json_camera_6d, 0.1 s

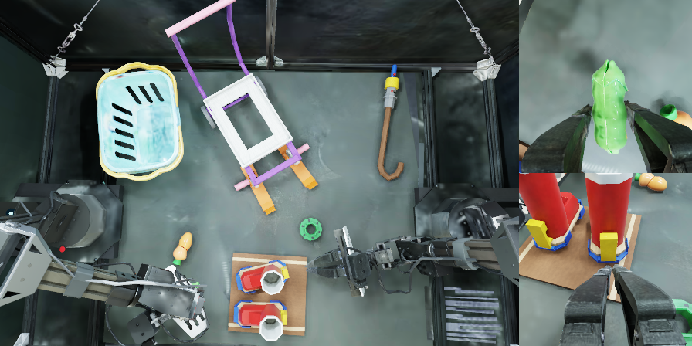R 120 222 771, -91 27 32, -24 -96 14, 0. L -184 294 776, -28 30 91, -55 -83 11, 29. Camera 866, -1 -15 -99
{"right": {"position": [0.120, 0.222, 0.771], "rotation": [-0.343, -0.052, -0.938, -0.241, -0.960, 0.141], "gripper": 0.000}, "left": {"position": [-0.184, 0.294, 0.776], "rotation": [-0.790, 0.466, -0.398, -0.545, -0.831, 0.108], "gripper": 0.029}}

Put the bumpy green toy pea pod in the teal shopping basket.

{"right": {"position": [0.120, 0.222, 0.771], "rotation": [-0.343, -0.051, -0.938, -0.243, -0.960, 0.140], "gripper": 0.000}, "left": {"position": [-0.162, 0.257, 0.751], "rotation": [-0.678, 0.621, -0.393, -0.702, -0.706, 0.095], "gripper": 0.000}}
